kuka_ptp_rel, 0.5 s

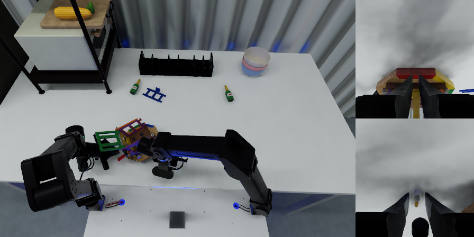R joints 69 121 88 -56 15 -98, 184 46 18, 27 -6 -96, 22 98 0, 23. L joints 23 70 26 -39 44 -98, 201 267 36, 31 -60 -74, 89 46 0, 9. Camera -171 4 853, 56 1 -83, 2 -100 1

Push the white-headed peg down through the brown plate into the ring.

R: PTP_REL {A1 -0.02, A2 -0.04, A3 0.08, A4 -0.07, A5 0.01, A6 -0.11}
R: GRIP(0.0)
L: GRIP(8.6)
